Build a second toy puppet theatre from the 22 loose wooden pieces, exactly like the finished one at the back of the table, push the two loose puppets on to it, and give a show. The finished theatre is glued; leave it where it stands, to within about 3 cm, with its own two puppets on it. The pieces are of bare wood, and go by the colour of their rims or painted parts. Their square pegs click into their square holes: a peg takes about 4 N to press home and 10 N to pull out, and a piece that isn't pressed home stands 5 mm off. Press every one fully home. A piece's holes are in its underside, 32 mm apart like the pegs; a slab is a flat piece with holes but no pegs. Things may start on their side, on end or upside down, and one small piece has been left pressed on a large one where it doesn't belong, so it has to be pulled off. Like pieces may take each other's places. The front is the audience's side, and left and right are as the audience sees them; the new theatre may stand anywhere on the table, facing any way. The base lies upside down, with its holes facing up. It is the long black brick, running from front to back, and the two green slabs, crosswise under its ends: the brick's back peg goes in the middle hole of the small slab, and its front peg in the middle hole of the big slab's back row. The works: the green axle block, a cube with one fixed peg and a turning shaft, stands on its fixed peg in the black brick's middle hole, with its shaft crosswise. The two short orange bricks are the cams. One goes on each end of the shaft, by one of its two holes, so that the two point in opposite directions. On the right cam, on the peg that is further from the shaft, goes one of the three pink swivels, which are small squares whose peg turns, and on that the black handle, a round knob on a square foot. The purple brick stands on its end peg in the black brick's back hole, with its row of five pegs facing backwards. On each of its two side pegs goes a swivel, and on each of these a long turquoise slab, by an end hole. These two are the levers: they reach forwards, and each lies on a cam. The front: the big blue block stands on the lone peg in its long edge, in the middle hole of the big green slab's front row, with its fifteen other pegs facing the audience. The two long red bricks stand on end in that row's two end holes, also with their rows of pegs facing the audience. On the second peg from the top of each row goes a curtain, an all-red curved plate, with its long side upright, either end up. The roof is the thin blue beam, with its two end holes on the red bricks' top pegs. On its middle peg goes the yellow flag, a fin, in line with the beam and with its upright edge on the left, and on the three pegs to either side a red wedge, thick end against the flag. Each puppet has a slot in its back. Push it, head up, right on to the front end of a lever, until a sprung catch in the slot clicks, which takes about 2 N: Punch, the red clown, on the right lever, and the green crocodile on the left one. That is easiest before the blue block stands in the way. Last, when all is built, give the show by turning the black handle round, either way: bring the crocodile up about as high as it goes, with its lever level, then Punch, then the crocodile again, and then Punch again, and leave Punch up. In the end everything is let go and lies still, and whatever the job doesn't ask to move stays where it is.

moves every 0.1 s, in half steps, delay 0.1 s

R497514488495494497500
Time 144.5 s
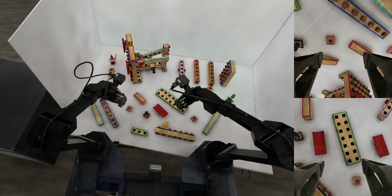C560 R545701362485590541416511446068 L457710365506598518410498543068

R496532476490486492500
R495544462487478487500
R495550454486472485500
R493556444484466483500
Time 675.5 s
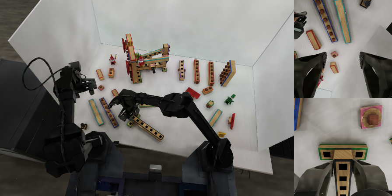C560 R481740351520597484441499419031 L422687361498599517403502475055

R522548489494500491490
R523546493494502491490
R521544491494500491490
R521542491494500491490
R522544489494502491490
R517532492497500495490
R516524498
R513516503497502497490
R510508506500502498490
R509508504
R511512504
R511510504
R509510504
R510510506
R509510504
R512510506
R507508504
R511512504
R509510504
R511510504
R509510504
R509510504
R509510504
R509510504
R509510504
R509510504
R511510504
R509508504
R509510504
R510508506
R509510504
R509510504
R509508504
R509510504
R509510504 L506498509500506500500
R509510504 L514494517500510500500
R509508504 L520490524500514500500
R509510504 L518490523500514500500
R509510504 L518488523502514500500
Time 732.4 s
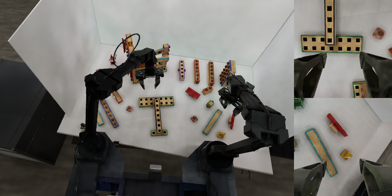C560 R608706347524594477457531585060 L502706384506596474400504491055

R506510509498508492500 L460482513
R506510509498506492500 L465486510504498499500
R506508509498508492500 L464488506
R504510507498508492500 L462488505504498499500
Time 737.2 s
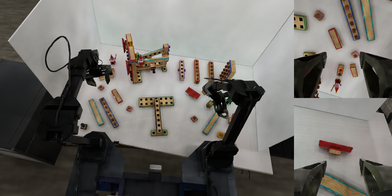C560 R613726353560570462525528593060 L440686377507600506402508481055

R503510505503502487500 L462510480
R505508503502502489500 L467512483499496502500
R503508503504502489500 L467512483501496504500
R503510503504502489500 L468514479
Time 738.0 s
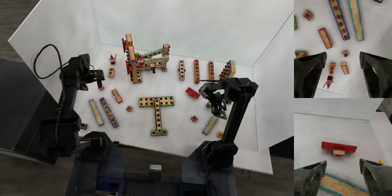C560 R613730355567565464532519593060 L431686370503599511402505479055

R503512505506502488500 L466514477499496504500
R501508504504502489500 L473516480
R503510503506502488500 L475516479499496504500
R503514503507502486500 L477516479
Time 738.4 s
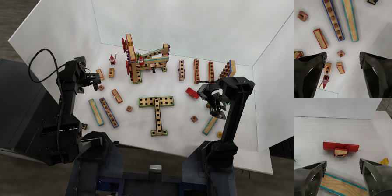C560 R614732355570563465535514593060 L427686367501599514403504478055

R503516505507502486500 L477516479499498504500
R501516506505500486500 L477518481
R503514503506500488500 L477516481497498503500
R503512503506500488500 L479516482497496503500
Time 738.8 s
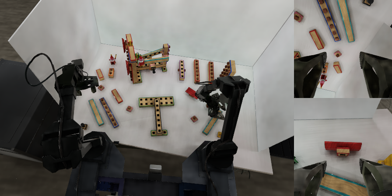C560 R614734356573559467537507593060 L424687364499599516403502478055

R502510501504500491500 L481512488
R506508499503500493500 L488514491
R509508496 L490516494
R511508495 L493514496
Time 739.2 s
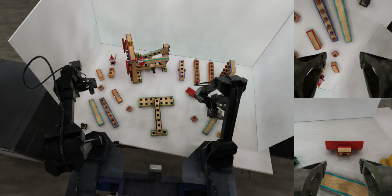C560 R614736357576557468537503593060 L423687362497599517403501476055

R512508491 L493514497
R514508489 L493514497
R515508486 L493514497
R517508486499504496500 L493514497
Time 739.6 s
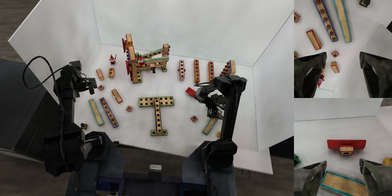C560 R615737357576558470536501593060 L423687362497599517403501476055

R515508484 L493514496
R516508482497502495500 L493514497
R517508484 L493512497
R514508482 L493514497
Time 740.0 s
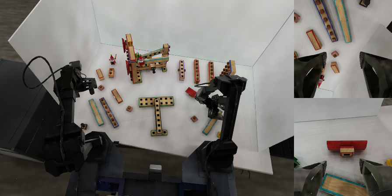C560 R616738357577557470536500593060 L423687362497599517403501476055

R514508482 L494514499
R517508484 L493514497
R515504484 L495516495494500499500
R510504483 L493514497
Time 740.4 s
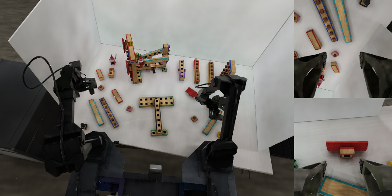C560 R618739356577556470536500593060 L423687362497599517403501476055

R507502486 L493512497
R507502486 L493514497
R507500486 L495514497
R507500486 L493514497
R507500486 L493514497
R507502486 L493512497
R507502486 L495514497
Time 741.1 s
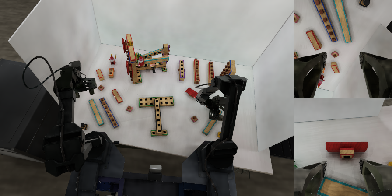C560 R618739356577556470536500593060 L422687362497599517403501477055

R507500486 L495514497
R507500486 L495512497
R507502486 L496512499
R507502488 L496512499
R507502486 L498512499
R506500488 L496510499
R507502488 L496510499
R507500488 L496510499
R507502486 L496512499
R507502486 L496510499
R507502486 L495512497
R507500486 L498512499
R507500486 L496512499
R505502486 L496512499
R507502488 L498512499
R506500488 L496512499
R510500483500510508500 L496510499
R517500476504516518500 L496510499
R521500475507520523500 L496510499
R523502474507520523500 L496510499
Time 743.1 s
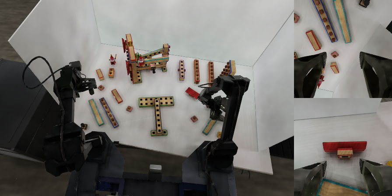C560 R619740355571562467541502591060 L422687362497599516403501477055

R519508477503512514500 L496510499
R519510477499506504500 L496512499
R515512484 L496512499
R514512480 L496512499
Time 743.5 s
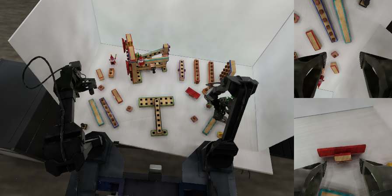C560 R622741353564569465546502589060 L422687362497599516403501477055

R515514478 L498512499
R512512481 L496512499
R514512480 L496512499
R516512480 L496510501
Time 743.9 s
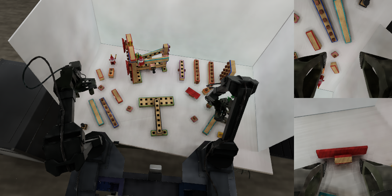C560 R623743352564569466546502589060 L422687362497599516403501477055

R512510481 L498510499
R509506484496504499500 L498510499
R505504485 L498512499
R505502485 L496512499
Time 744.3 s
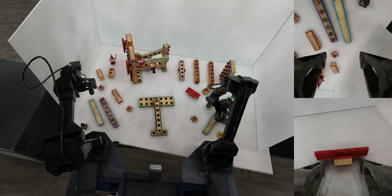C560 R624744351564569465546502589060 L422687362497599516403501477055

R505502486 L498510499
R505502485 L498510499
R505502486 L496510499
R505502486 L496510499
R507502484 L496510499
R505502486 L496510499
R505504485 L496512499
R505502485 L496510499
R505500486 L496512499
R505502486 L496512499
R506502488 L496510499
R505502486 L497512497
R505502485 L498512499
R505502486 L496510499
R505502486 L498512499
R507500484 L498510499
R505502485 L496510499
R505502486 L497512497
R505502486 L498512499
R505502486 L495510497
R505502486 L496510499
R505502485496502499460 L496512499
R506500488496500499460 L496512499
R504500489496502499460 L496510499
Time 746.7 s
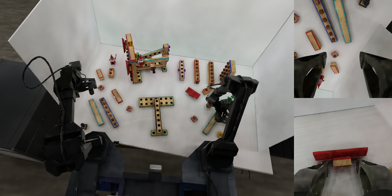C560 R625744351563569465546503589039 L422687362497599516403501477055

R504500489496502499469 L498510499
R504500489498500499469 L498510499
R504500491498500499469 L496510499
R504500491 L496510499
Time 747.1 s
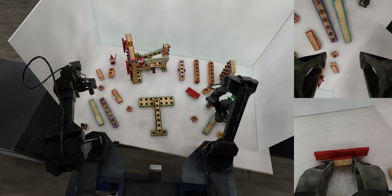C560 R625744351563568464546503589032 L422687362497599516403501477055

R502500491 L496510499
R502500491 L496512499
R502500491 L496510499
R502500491 L498510499
R502500491 L496510499
R503500493 L496510499
R503500495 L498512499
R503500495 L497512497
R503500493 L497512497
R503500493 L498510499
R501500494 L495512497
R503500493 L496510499
R503500495 L498510499
R501500496 L498512499
R503500493 L496510499
R503500495 L498510499
R503500493 L498512499
R501500496 L497510497
R501502496 L498510499
R501500496 L496510499
R503502495 L498512499
R503500495 L496512499
R501500494 L496510499
R503500495 L498512499
R501482496 L498512499
R501464496 L496510499
R500438500 L498512499
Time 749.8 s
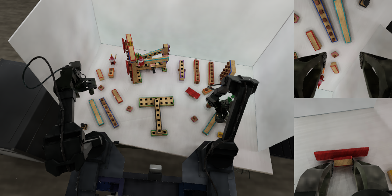C560 R625743350564568464546504589032 L422687362497599516403501477055

R501420504 L498512499
R502394508 L498512499
R503376512 L498512499
R485392495496502511490 L498510499
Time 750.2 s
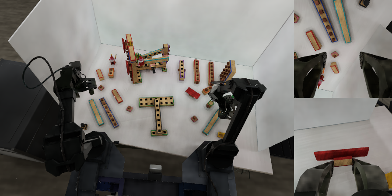C560 R625729350564568463546505589032 L422687362497599516403501477055

R465414483493502524490 L496510499
R450458473489500533490 L498512499
R442492470488500538490 L496510499
R434514472487498542490 L498512499
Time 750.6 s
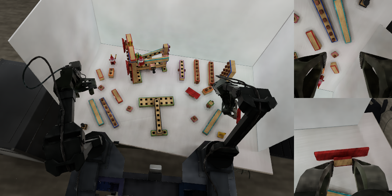C560 R618717347553574459543518588032 L422687362497599516403501477055

R431518475488496544490 L495510497
R429520479492496543490 L498512499
R428522480494496543490 L498512499
R423524485494496545490 L497512497
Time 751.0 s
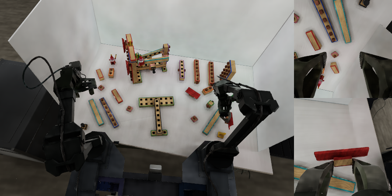C560 R607720342533582453533536587032 L422687362497599516403501477055

R421522488496494546490 L496510499
R420518490498494546490 L496510499
R421516494500494545490 L498510499
R419512498502496545490 L496510499
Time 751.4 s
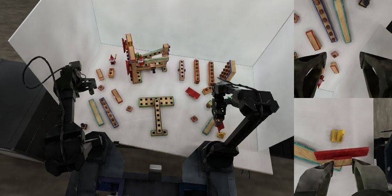C560 R593724339510587451518547586032 L422687362497599516403501477055

R418510499504496544490 L496512499
R417510503506496544490 L498512499
R417506505510496543490 L496512499
R418502511512496544490 L496510499
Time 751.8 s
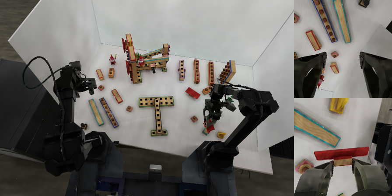C560 R580726339487587453502548588032 L422687362497599516403501477055

R418500511512498544490 L498510499
R420496517516498543490 L498510499
R421494521518500541490 L496510499
R421492523518500541490 L496510499
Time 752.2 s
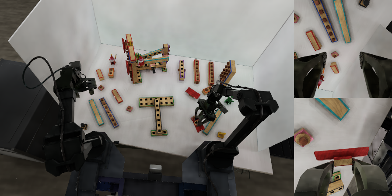C560 R566726340465584459488539591032 L422687362497599516403501477055

R424488528522502540490 L498510499
R427488531523504538490 L498510499
R430488533525504537490 L495512497
R433492538527506535490 L497512497
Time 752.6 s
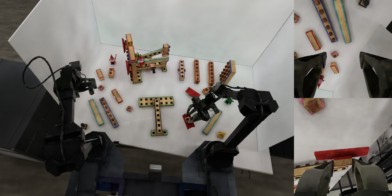C560 R554723345445578471480522596032 L422687362497599516403501477055

R438494541529508534490 L496510499
R454524531520506524490 L495512497
R472546521511506514490 L498510499
R483554514506504507490 L498510499
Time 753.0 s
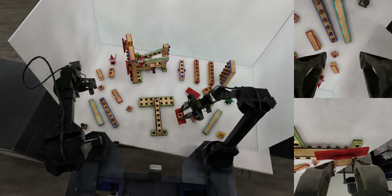C560 R546724351431571484480503598032 L422687362497599516403501477055

R488546509503504505490 L496510499
R491538504 L495512497
R494532501 L498512499
R496526501 L496510499
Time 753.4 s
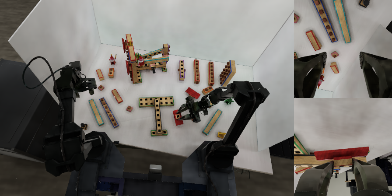C560 R544732352429569487482501598032 L422687362497599516403501477055

R496524501 L496510499
R496520501 L498512499
R496520501 L498510499
R497518505 L496510499
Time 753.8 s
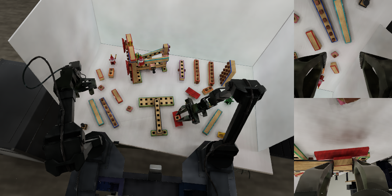C560 R544736352429569487483501598032 L422687362497599516403501477055

R497516505 L496510499
R497510505 L498510499
R497504505 L496512499
R496502509 L495512497
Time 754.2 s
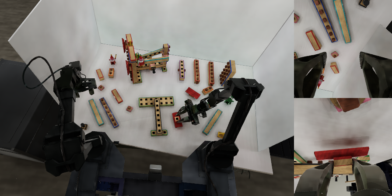C560 R544738351429569486483502598032 L422687362497599516403501477055

R497502507 L496510499
R497500507 L496510499
R497502505 L498510499
R498500509 L498510499
R497502507 L495512497
R497502505 L495510497
R497502507 L496510499
R497502507 L496510499
R497502505 L498512499
R497502505 L496510499
R497500507 L497512497
R497500507 L498510499
R497500505 L498512499
L496510499
R497500505 L496510501
L496512499
L496510499
R497500507 L496510499
L498510499
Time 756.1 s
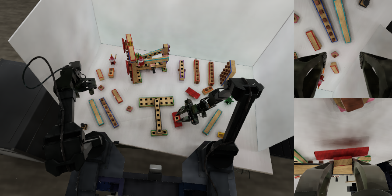C560 R544738352429569487483501598032 L422687362497599516403501477055

L498512499
L496510499
L498510499
L496510499
L496510499
R504504501494498510490 L498510499
R508508500488496519490 L496510499
R510508500490498519490 L498512499
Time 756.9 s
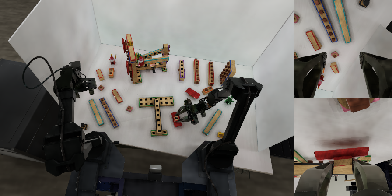C560 R543739352427566484481502598032 L422687362497599516403501477055

R513508503489500521490 L498510499
R510510498485498524490 L496510499
R508506498486500520490 L496510499
R506506499492502510490 L496510499
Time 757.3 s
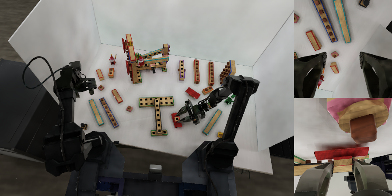C560 R545741352419555478478507597032 L422687362497599516403501477055

R504506499 L496510499
R504510499 L498512499
R504514499 L495512497
R504514499 L495512497
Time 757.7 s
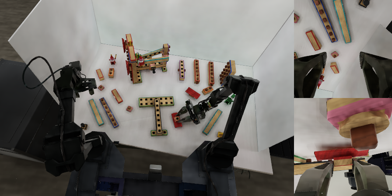C560 R545740353417552478479508597032 L422687362497599516403501477055

R504512499 L496510499
R504514501 L498510500
R504514499 L497512497
R503514497 L496512499
R506514499 L496510501
R506514499 L498512499
R504514499 L496510499
R503514497 L498510500
R503514497 L498510500
R505514495 L496510499
R506514499 L496510499
R505514497 L496510499
R504514499 L496510499
R503514497 L498512499
R505514497 L496508499
R505514497 L496512499
R506514499 L496512499
R505514497 L498510499
R505514497 L498510499
R504514499 L498512499
R503514497 L496510499
R505516497 L496510499
R506514499 L498510499
R505514497 L498510499
R506514499500500498525 L496510499
R503514497500500498525 L496508499
R503514497500500498521 L496510499
R506514499 L496512499
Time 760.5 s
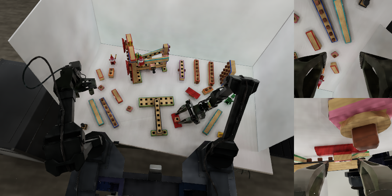C560 R545740353417552478479507597053 L422687362497599516403501477055

R503514497 L496510499
R506512499 L498510499
R506514499 L498512499
R503514497 L498512499
R503514497 L498510499
R505498497 L498512499
R504482493 L496510499
R505470495 L498512499
R503454497 L498510499
